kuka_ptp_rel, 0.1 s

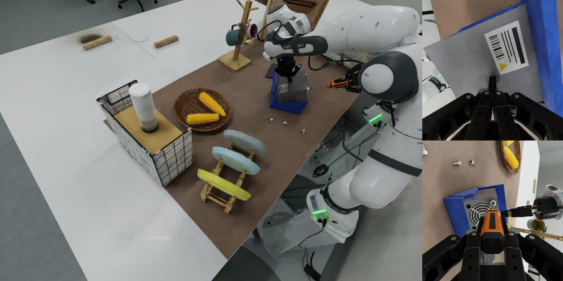R joints -4 -60 76 -154 104 165 -123, 291 41 213, 70 50 -51, 52 13 84, 25. L joints -12 21 -14 -96 -21 96 -118, 482 73 131, -46 -27 -85, 86 11 -50, 0. Camera 254 958 743, 34 -44 -83, -72 -69 8

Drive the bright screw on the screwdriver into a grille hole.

R: PTP_REL {A1 0.17, A2 1.49, A3 0.20, A4 0.33, A5 -0.01, A6 1.73, A7 7.51}
R: GRIP(0.3)
L: GRIP(0.0)
